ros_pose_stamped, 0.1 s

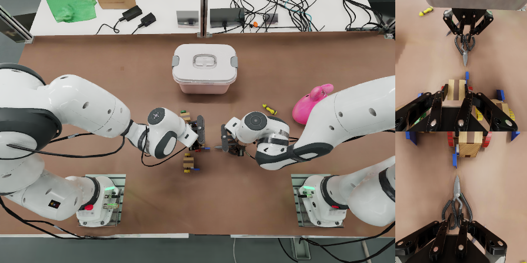R 217 -152 28, 0 -1 -100, 100 2 0, 23. L 240 39 51, 0 -43 -90, -100 -1 0, 43. Camera -8 36 932, 32 1 -95, -1 -100 -1
right_pose: {position: {x: 0.2175, y: -0.1521, z: 0.0279}, orientation: {x: 0.700, y: 0.715, z: -0.003, w: 0.002}}
right_gripper: {position: 0.0227}
left_pose: {position: {x: 0.2405, y: 0.0391, z: 0.0510}, orientation: {x: 0.694, y: -0.685, z: 0.155, w: 0.155}}
left_gripper: {position: 0.0434}

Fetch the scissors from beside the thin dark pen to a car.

right_pose: {position: {x: 0.2165, y: -0.1443, z: 0.0173}, orientation: {x: 0.703, y: 0.711, z: 0.000, w: -0.001}}
right_gripper: {position: 0.0380}
left_pose: {position: {x: 0.2406, y: 0.0390, z: 0.0511}, orientation: {x: 0.694, y: -0.685, z: 0.155, w: 0.155}}
left_gripper: {position: 0.0041}
